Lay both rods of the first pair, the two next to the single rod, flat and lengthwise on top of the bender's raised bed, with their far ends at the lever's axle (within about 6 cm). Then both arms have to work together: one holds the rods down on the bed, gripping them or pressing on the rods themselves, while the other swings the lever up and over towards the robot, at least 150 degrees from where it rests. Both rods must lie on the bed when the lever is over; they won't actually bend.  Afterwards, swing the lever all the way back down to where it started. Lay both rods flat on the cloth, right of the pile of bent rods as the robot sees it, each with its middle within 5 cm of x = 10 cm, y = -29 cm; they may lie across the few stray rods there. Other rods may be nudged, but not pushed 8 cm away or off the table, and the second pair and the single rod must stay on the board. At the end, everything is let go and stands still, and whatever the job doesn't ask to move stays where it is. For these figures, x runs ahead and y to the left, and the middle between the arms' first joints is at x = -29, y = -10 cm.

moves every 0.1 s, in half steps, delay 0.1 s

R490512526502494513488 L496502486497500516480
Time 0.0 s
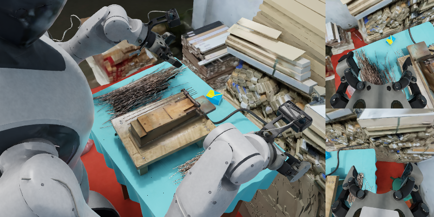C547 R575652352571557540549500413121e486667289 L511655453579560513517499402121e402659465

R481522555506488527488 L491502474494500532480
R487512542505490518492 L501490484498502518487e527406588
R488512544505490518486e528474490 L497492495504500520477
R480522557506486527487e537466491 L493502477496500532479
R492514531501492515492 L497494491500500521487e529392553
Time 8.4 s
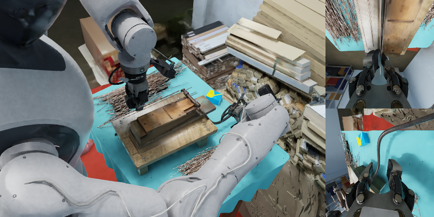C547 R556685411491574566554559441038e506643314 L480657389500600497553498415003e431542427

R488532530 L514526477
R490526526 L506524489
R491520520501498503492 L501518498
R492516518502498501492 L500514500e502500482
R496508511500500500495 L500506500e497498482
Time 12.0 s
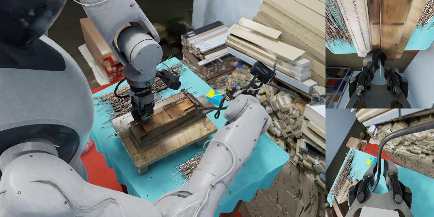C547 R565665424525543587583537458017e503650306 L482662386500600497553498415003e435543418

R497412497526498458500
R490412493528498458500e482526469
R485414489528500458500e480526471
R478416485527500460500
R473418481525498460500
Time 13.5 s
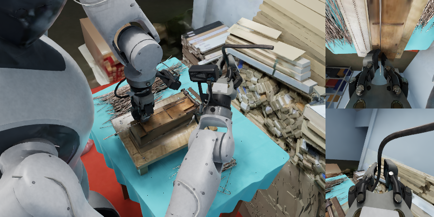C547 R538617407518448583582462458018e491662285 L482662386500600497553498415003e435543418

R429478459525498460500
R429484459525498462500
R429492459525498460500
R429498459525500460500
R431506459525500460500
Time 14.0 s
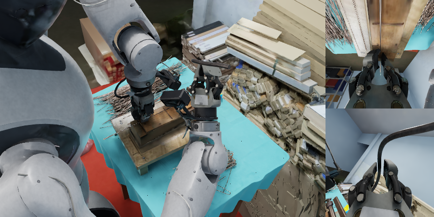C547 R521614396495428569565445448018e487665283 L482662386500600497553498415003e435543418

R430512461525498460500
R439516466522498465500
R446516470520498469500
R459514478516498476500
R469510486512498483500
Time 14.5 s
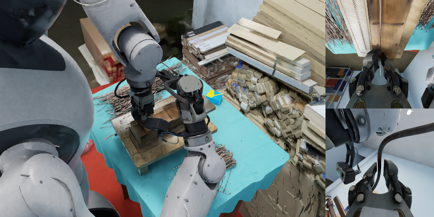C547 R508619388472422556548438437017e485667285 L482662386500600497553498415003e435543418

R483502493507500492500
R490498497
R492496499
R494496500
R494496500
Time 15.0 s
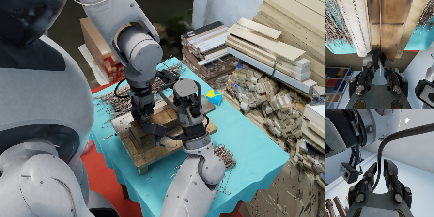C547 R506620387470421554546439436017e484667285 L482662386500600497553498415003e435543418

R494496500
R494496500
R494496500
R494496500
R494496500
R494496500
R494496500
R494496500
R503490505497498503500
R512486510493498510500
R526478519488500519500
R536476524485500527500
R549476532481500532500
R557478537478500537500
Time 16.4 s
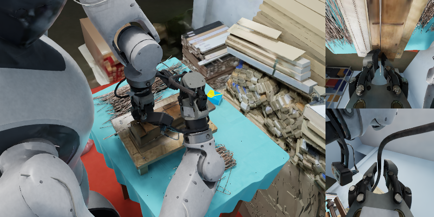C547 R515616393486424563559442443017e485666284 L482662386500600498553498415003e435543418

R561484538476500536500
R561490538476498536500
R563498539476500536500
R564502537475500538500
R564512537475500538500
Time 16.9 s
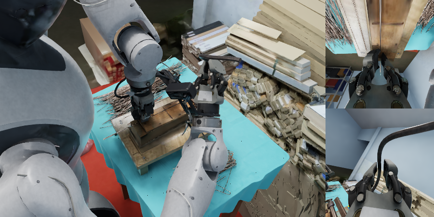C547 R532615404511440579578456456017e488664285 L482662386500600498553498415003e435543418

R564516537476500536500
R564524537477502539500
R562530535477502539500
R559538533475500538500
R559544531475500538500
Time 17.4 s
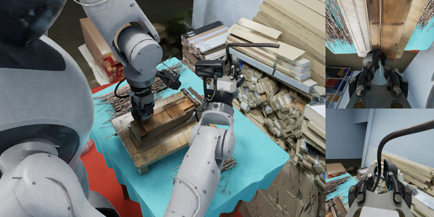C547 R547622413528466590591478464016e492661289 L482662386500600498553498415003e435543418

R554550528475502538500
R552556527475502538500
R547562523475502540500e512494535
R543566522475502540500e511494537
R536570518477502541500
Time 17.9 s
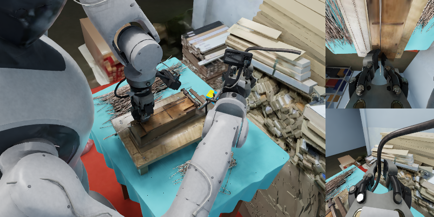C547 R558636420535499594594504466016e497658296 L482662386500600498553498415003e435543418

R533574515475500540500
R526576510475500540500
R522578509475502538500
R515580507475502538500
R510580503475500540500
